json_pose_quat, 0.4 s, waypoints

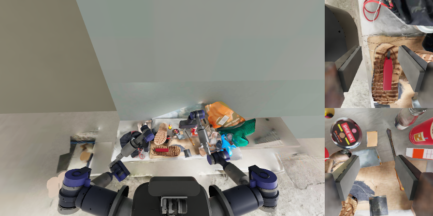R 635 -203 141, 19 2 -98, 9 -100 0, 44. L 435 152 169, 1 -1 -100, 100 -1 1, 44. Camera -108 40 1339, 65 -1 -76, -1 -100 1
{"right": {"position": [0.635, -0.203, 0.141], "rotation": [0.007, -0.994, -0.044, -0.097], "gripper": 0.044}, "left": {"position": [0.435, 0.152, 0.169], "rotation": [0.005, 0.711, 0.703, 0.001], "gripper": 0.044}}

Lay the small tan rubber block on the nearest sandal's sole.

{"right": {"position": [0.649, -0.181, 0.105], "rotation": [0.008, -0.994, -0.045, -0.100], "gripper": 0.043}, "left": {"position": [0.432, 0.168, 0.170], "rotation": [0.002, 0.713, 0.701, 0.000], "gripper": 0.042}}
